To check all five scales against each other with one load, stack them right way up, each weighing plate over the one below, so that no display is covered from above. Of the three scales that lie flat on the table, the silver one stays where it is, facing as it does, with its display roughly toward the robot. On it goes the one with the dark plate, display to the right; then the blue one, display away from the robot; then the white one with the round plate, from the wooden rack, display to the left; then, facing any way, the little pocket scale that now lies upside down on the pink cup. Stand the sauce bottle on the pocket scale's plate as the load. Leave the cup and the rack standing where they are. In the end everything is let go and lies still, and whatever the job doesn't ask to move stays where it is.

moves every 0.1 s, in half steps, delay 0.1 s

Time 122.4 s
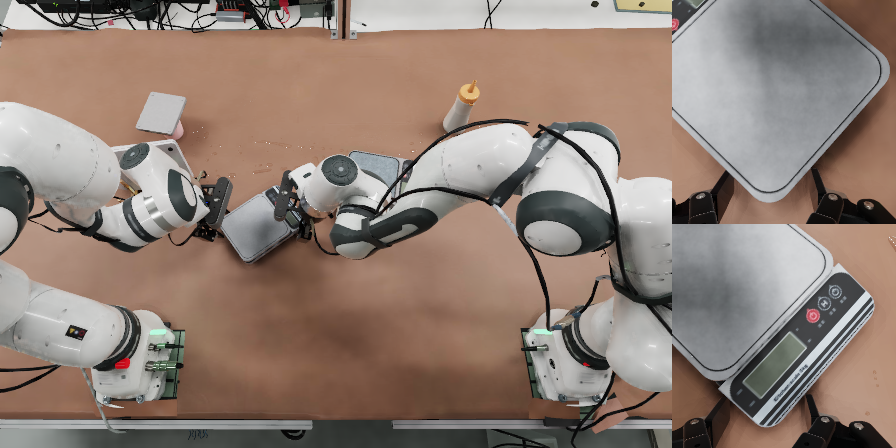C570 R479760343470595506517499598065e586630307 L427758342525597495480500402065e392596292

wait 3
R490500500 L510504498
R482500500500496500500 L520504496498498500500
R470496498500496504500 L532502496498498498500
R458492496500496506500 L544500498498500496500
R444488496500498510500 L558496500498500494500
R432482494500496514500 L572492500498502492500
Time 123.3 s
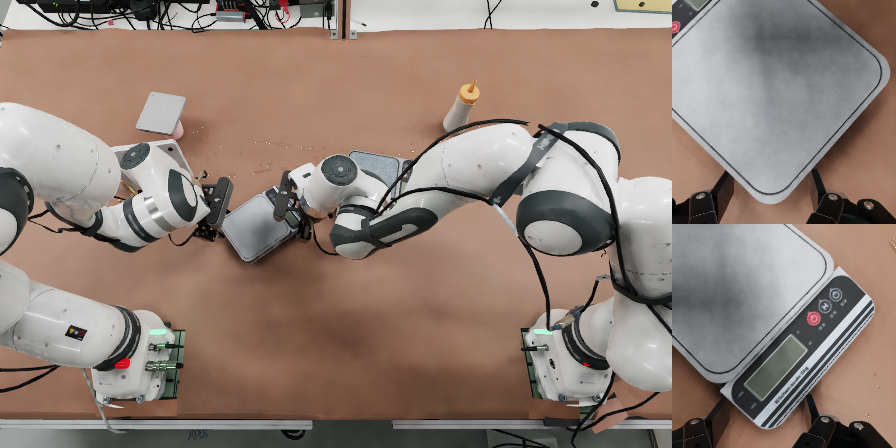C570 R478759343469595506517500599065e586630307 L428758342525597495480501402065e392596292

R428478492500496514500 L572490498496502492500
R422476491500496516500 L574488500496500492500
R422470493500496516500 L574482500496500492500
R420464493502496516500 L574478502498500492500
R420454493502496516500 L574468502498500492500
R418442493502496518500 L574458504498500492500
R418432493502496518500 L574448504498502492500
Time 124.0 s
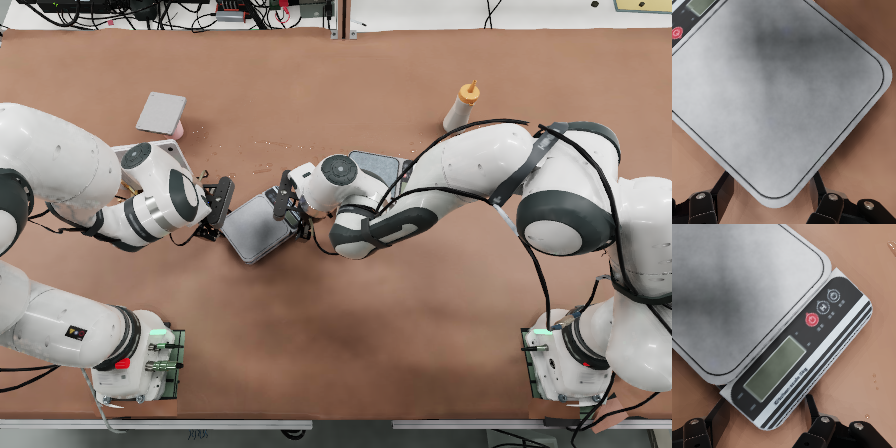C570 R478759343469595506517499599065e587630307 L428757342525597496480501402065e391596290

R420424493500496518500 L572440504498502492500
R420422491500498518500 L572438502498502490500
R420424489500498518500 L570438502498502492500
R418436487500498518500 L570448502498502492500
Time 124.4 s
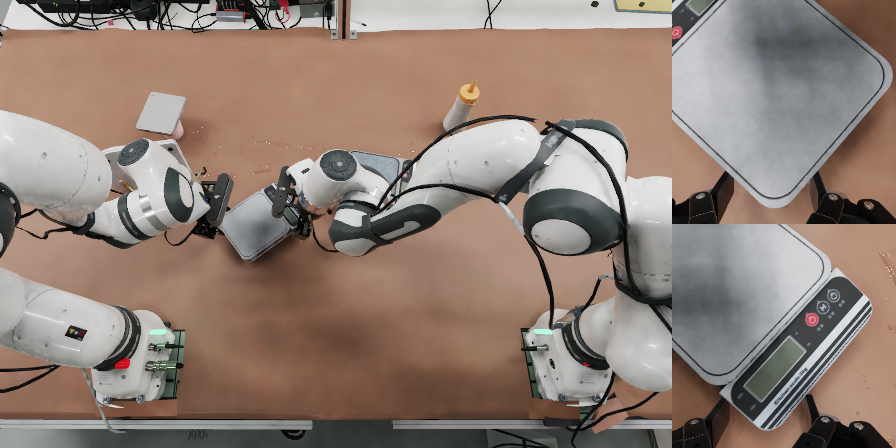C570 R478754344469595506517499599065e588628306 L428753342525597496480501402065e390594286

R418446485500498518500 L570460502496502492500
R418456485500498520500 L568468502496502492500
R418460487500498520500 L570474504496502492500
R418462487500498520500 L570476504496502492500
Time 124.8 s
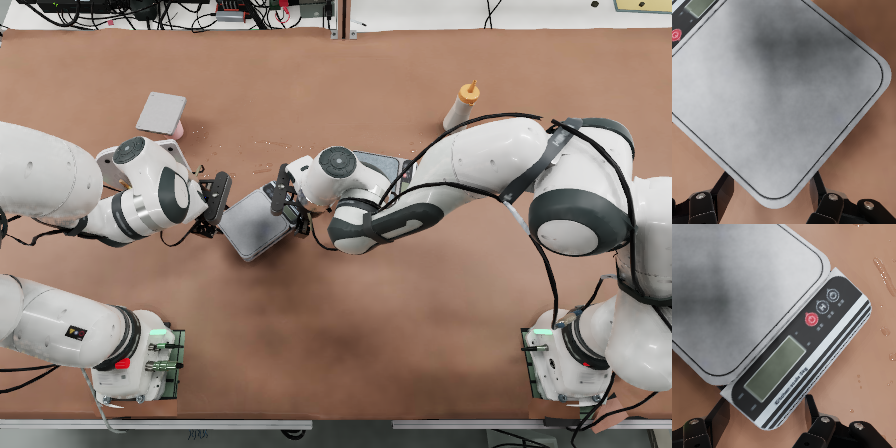C570 R478752344470595506517499599065e589626306 L428751342525597497480502402065e389593282

R418462487500498520500 L570476504496502492500
R418462487500498520500 L570476504496502492500
R418462487500498520500 L570476504496502492500
R422458489500498520500 L572472506496502492500
R424454491500496520500 L574468506496500492500
R432440494500494520500 L582452509498498492500
R440426500500492520500 L588436513498496494500
R454406508500488520500 L604416517498492494500
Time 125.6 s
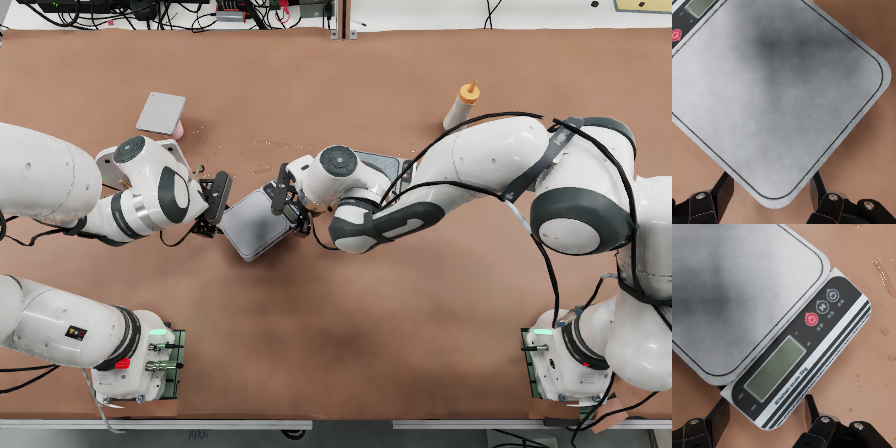C570 R479751344469595506516499599065e591625306 L429749342525597497481501402065e388593280

R468392514500484518500 L616400521500488494500
R486384520498480518500 L636390525502484492500
R474404508498484518500 L622410521502488492500
R482406508498484520500 L632410525502488494500
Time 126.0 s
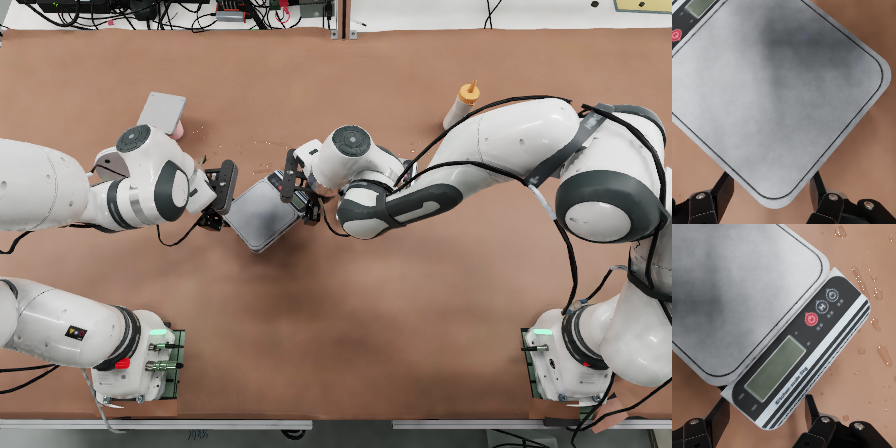C570 R486741351469595505508498600065e598620308 L437739344526597499490501401065e386592272

R486418506496484522500 L638420527502488496500
R472434498496486520500 L622436525502490496500
R478436504496484520500 L630438531502488494500
R470442498496486520500 L624446531502490494500
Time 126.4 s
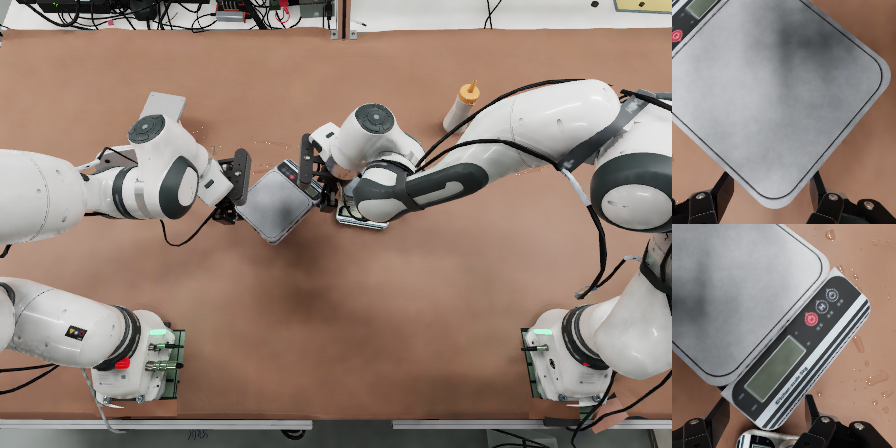C570 R494735355467594503502498600065e606614309 L445733345525597501496502400065e386592267

R482446504494484520500 L636448535504488496500
R494448510494482520500 L650450541504484496500
R480454500494486518500 L634458539504488494500
R474456496494488518500 L626466541502492492500
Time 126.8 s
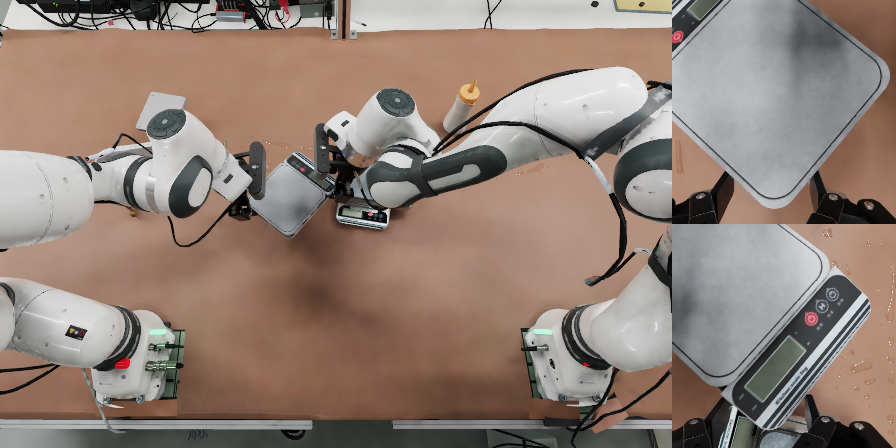C570 R502733360465594500494498600065e613612311 L455728346522597504504503400065e387592267

R478458496494486518500 L630476545500490490500
R490458504492482518500 L644480549500486492500
R482460498494484516500 L632484547500488490500
R476460494494486516500 L626486547500490488500
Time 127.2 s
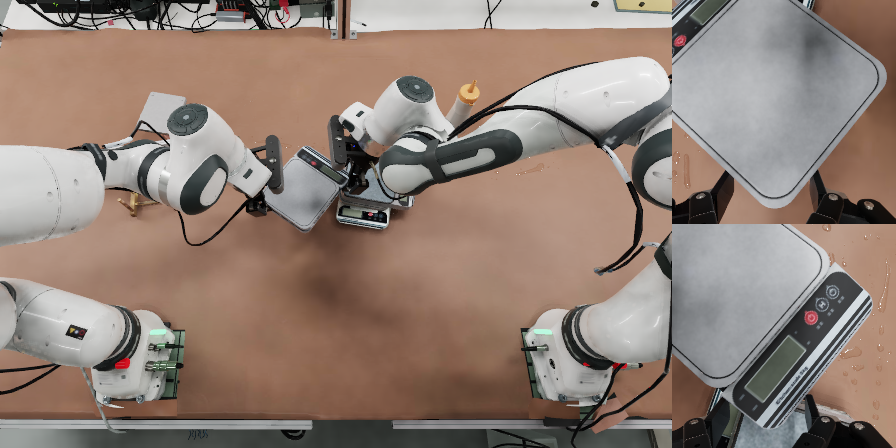C570 R510732365463593497488499599065e619611313 L464725348521598505510503401065e389592270

R480460496494484514500 L630486551500488488500
R490460506494478514500 L644484555502482488500
R480460498492480514500 L632484551502484486500
R474464490492482514500 L622486551500488484500
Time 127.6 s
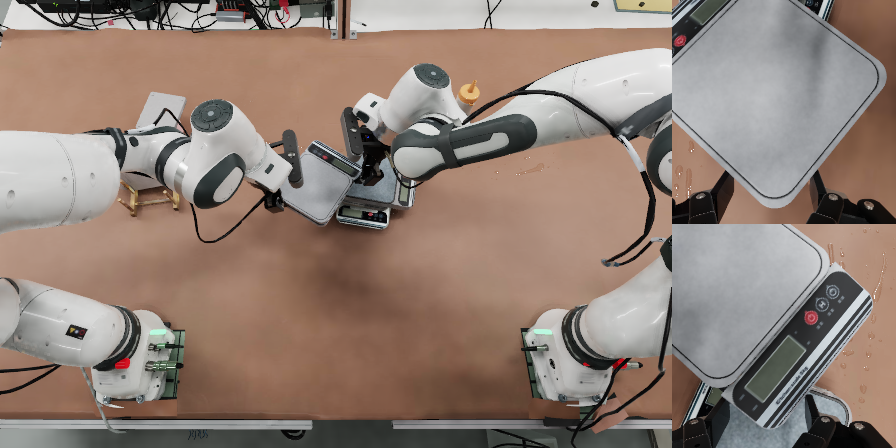C570 R517731370463593494482499598065e624611315 L473724350520598507517504402065e392593276

R478466496492480512500 L628488555500484482500
R486468506492474512500 L640486561502478482500
R486470506490472510500 L640486561502476482500
R492472516490468508500 L648488569502474478500
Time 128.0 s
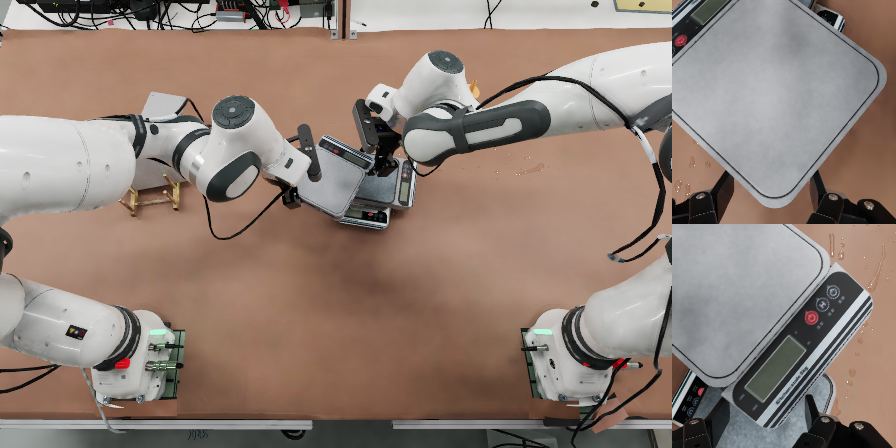C570 R525730375465593492474498597065e628611316 L482723352520598508524503403065e394594282

R494476522490466508500 L651490577502470476500
R474478510490472510500 L624494573504476478500
R464484502488474510500 L612494573504478478500
R466494506490472510500 L615502577504476478500
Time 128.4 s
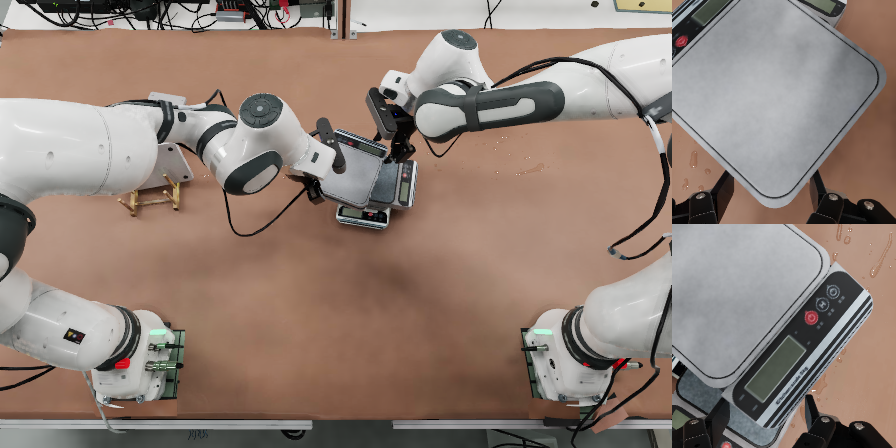C570 R534729381468594489465499594065e632611317 L493723354522597510534502406065e398597289

R472500512490468508500 L623504581506472476500
R472502508488470508500 L621504581506474476500
R470510502488472508500 L615510581506478478500
R464512496488474508500 L605512581506480480500
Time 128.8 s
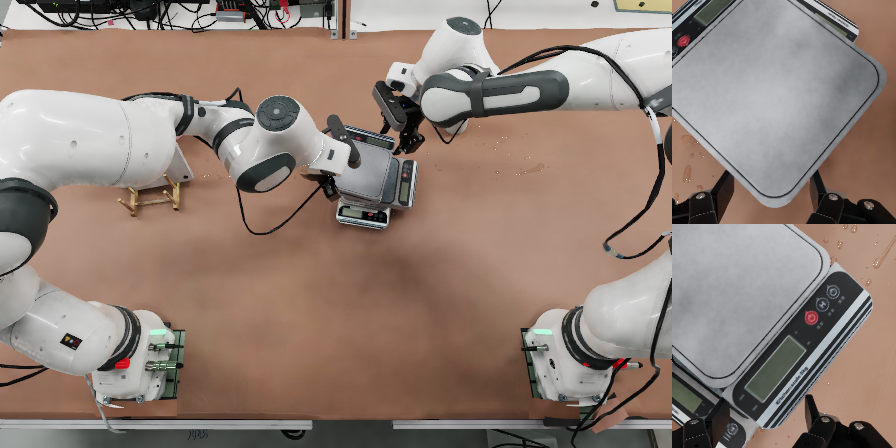C570 R539730388471595486456500590065e634614320 L501724357524596513544502410065e401599294

R460514490488476508500 L597512579506482480500
R456510482488480508500 L589508575506486482500
R452510476488482510500 L580508573506488482500
R448510472488484510500 L576506573506488482500
